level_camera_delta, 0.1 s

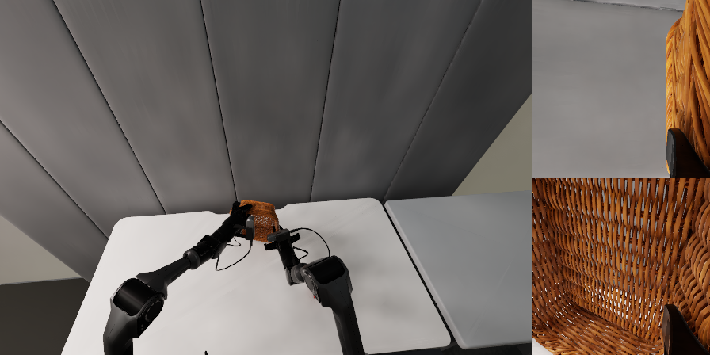R 33 877 575, -26 15 95, 95 -11 28, 15. L -74 744 576, 51 20 84, -1 97 -23, 15. Camera 1009, -1 71 71, 100 1 0

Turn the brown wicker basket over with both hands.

R503497504502500501493 L504501495502502503485
